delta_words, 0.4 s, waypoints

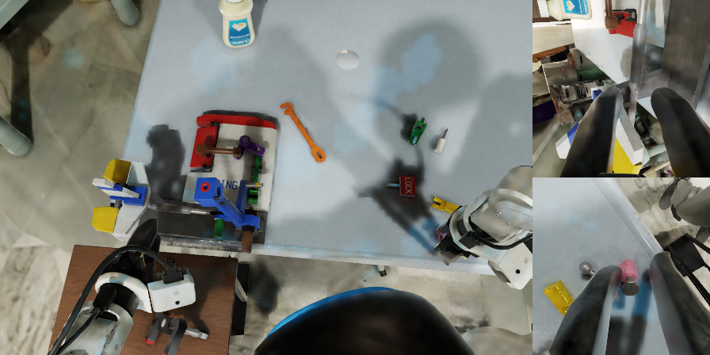R 283 632 128, 6 100 -2, -69 3 -72, 29. L -160 567 134, 16 48 86, -7 88 -48, 19. Camera 661, 0 94 35, 100 0 0

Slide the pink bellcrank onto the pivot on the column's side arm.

R down 1 away 1 tipaway 0 close 4 L right 0 tipaway 0 open 1
